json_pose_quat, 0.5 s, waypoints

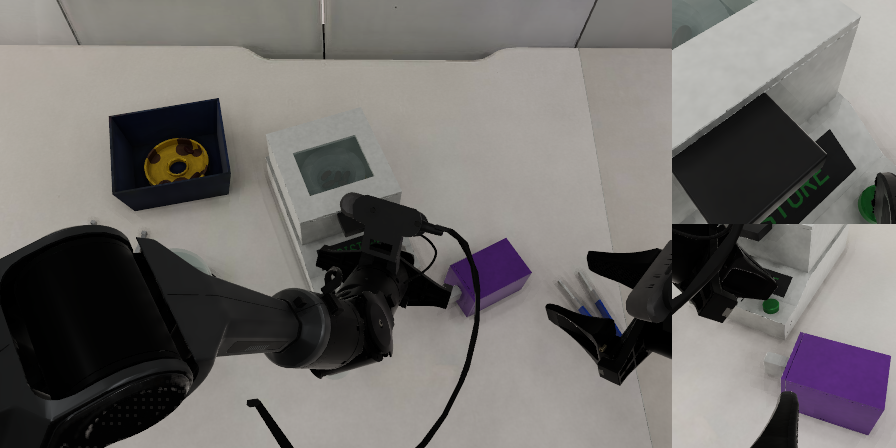R 250 -228 140, 58 65 -50, 75 -66 0, 68. L 326 -58 61, 68 -28 -67, -35 -94 4, 0. Camera 3 7 713, 49 1 -87, 1 -100 0
{"right": {"position": [0.250, -0.228, 0.140], "rotation": [0.205, -0.790, -0.355, -0.456], "gripper": 0.068}, "left": {"position": [0.326, -0.058, 0.061], "rotation": [0.089, 0.902, -0.153, 0.395], "gripper": 0.000}}

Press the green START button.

{"left": {"position": [0.330, -0.061, 0.059], "rotation": [0.064, 0.897, -0.133, 0.417]}}
